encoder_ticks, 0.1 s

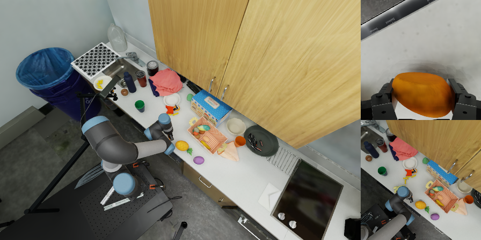R joints -189 -77 131 -147 -94 -162, 452 46 34, 4 -8 -100, 45 89 -5, 49. Camera 123 -327 1272, 35 29 -89, 64 -77 0
-101,1176,3536,374,974,204,49

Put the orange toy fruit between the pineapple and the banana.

-100,1179,3535,377,970,205,72
